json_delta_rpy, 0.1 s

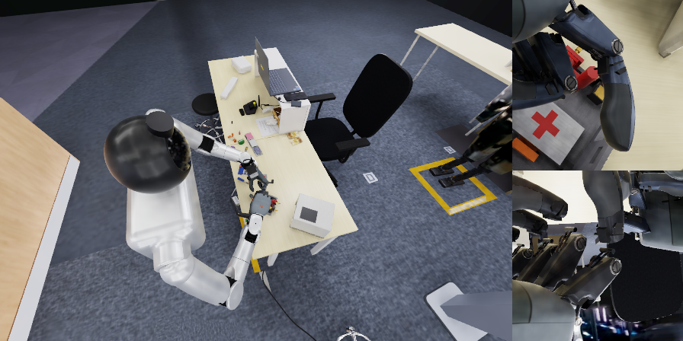R 317 -40 146, 12 55 -82, 57 64 51, 13, tips 22 91 50, 6 134 127, -22 87 78, -43 102 82, -63 120 75. L 344 0 147, -61 -70 -37, -77 63 8, 23, tips 20 -60 63, 14 -132 135, -18 -101 59, -38 -117 63, -56 -130 67. Camera 177 -462 1081, 19 52 -83, 94 -34 0

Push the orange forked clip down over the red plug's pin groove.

{"right": {"grip": 0.00}, "left": {"position": {"x": 3.0, "y": 5.1, "z": 2.1}, "rotation": {"roll": 1.1, "pitch": -2.2, "yaw": -1.6}, "grip": 0.29}}
